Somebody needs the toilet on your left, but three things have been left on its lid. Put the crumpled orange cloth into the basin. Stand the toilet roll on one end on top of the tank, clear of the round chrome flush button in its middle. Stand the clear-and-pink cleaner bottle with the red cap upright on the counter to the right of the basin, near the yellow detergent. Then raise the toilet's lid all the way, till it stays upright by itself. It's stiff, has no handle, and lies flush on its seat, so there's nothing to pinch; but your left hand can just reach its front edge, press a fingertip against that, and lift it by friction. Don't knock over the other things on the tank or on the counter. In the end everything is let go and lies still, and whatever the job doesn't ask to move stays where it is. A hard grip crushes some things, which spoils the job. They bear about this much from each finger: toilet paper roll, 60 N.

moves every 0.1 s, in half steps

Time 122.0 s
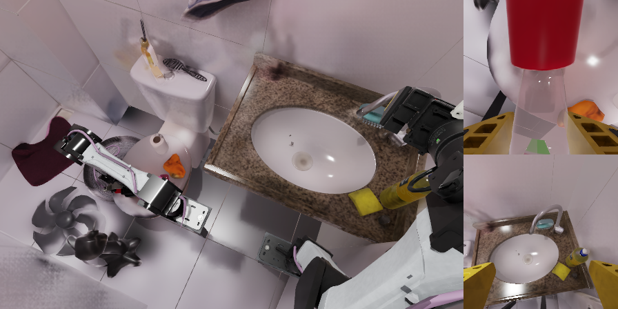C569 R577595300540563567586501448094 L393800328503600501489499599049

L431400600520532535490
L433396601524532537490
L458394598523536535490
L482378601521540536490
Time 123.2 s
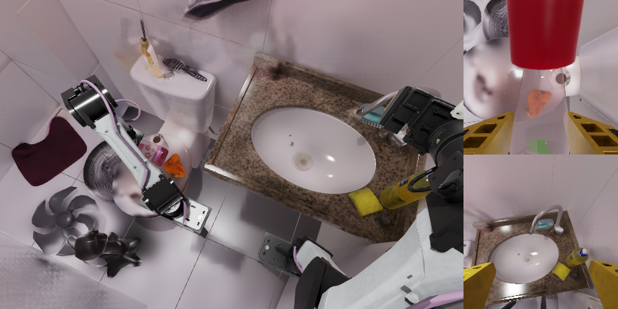C569 R577595300540563567586501448094 L398757362476591533545480587049

L517376582530534536490
L542358580530540536490
L524380578528534532490
L525374583533534534490
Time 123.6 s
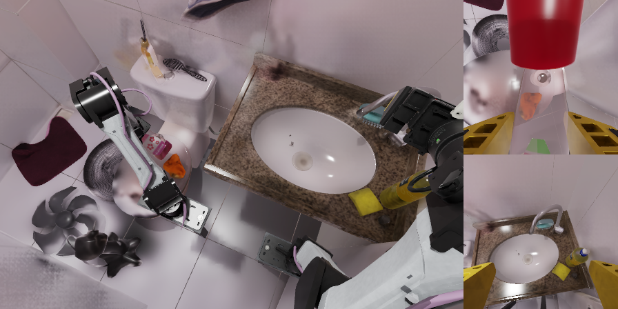C569 R577595300540563567586501448094 L406744369474586545561479576049

L535370577533534534490
L561356569533540534490
L542378568530532529490
L542372568536532530490
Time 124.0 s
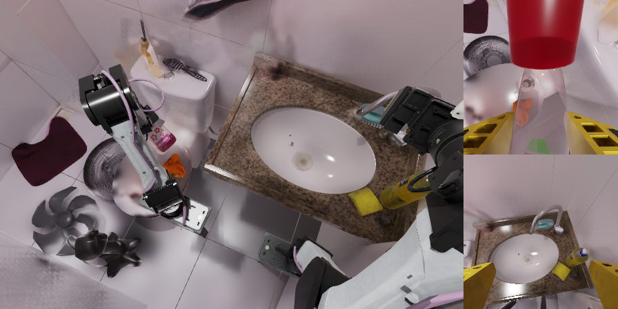C569 R577595300540563567586501448094 L416730376475579556575479563049

L553372560536534530490
L577360553538540529490
L557378555536534526490
L557374555537534525490
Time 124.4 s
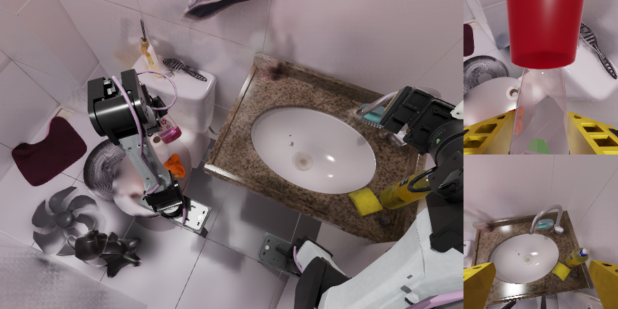C569 R577595300540563567586501448094 L427717380480571568586480547049

L568374546537536525490
L590362540538542526490
L607348545542548524490
L606348540541546523490
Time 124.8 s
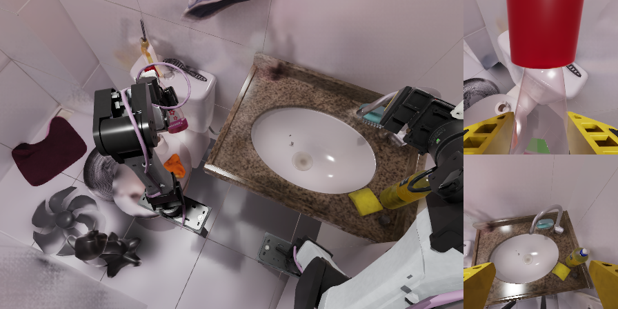C569 R577595300540563567586501448094 L441701384489560579595483526049

L609356532540546521490
L613364525536546518490
L614366522535548517490
L611370517533546513490
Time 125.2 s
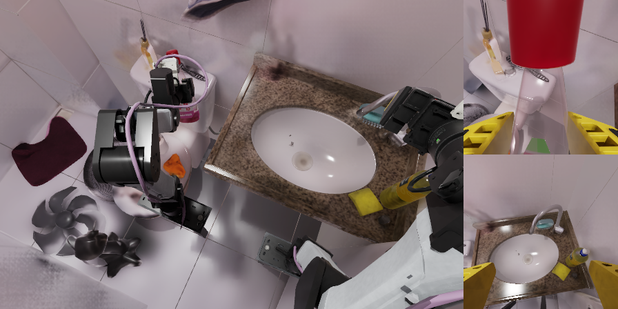C569 R577595300540563567586501448094 L459687385505552586599488501049

L609364518537544511490
L600370514536540507490
L595378508537536504490
L585386504536534502490
